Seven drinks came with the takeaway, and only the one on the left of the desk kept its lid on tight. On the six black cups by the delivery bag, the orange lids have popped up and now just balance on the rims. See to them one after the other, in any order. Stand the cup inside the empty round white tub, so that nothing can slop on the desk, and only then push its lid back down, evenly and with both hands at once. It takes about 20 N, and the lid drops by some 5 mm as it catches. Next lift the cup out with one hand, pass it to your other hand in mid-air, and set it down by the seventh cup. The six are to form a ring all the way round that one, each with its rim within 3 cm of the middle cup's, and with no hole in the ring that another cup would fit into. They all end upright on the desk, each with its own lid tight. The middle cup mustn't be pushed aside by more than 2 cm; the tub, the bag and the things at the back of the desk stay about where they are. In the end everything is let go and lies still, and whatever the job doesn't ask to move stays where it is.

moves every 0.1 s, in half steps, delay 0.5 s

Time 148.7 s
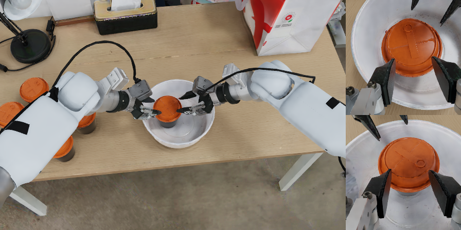C563 R506719370425565515520500598046e618657291 L489718369558577528546497411045e413630267

R497484506 L501490504
R497484506 L499488504
R497484506 L499488504
R497488504 L500492502
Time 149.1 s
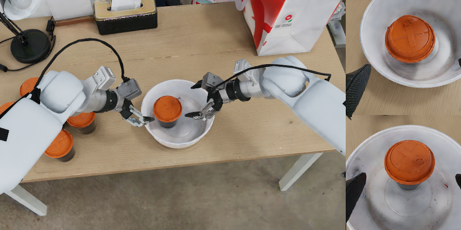C563 R510712368425564515520500598094e623655289 L484712367558576528547497412093e409627261

R498492502
R500496500
hold
hold
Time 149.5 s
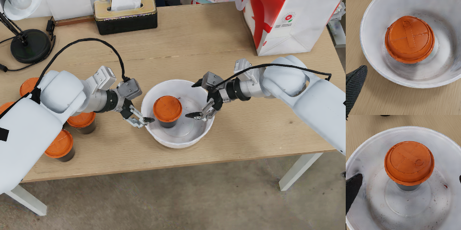C563 R510712369425564515520500598098e623654289 L484711367558576529547498412097e409627261

hold
R498512502500500500495
R494524501500500500495
R490552501500500498494
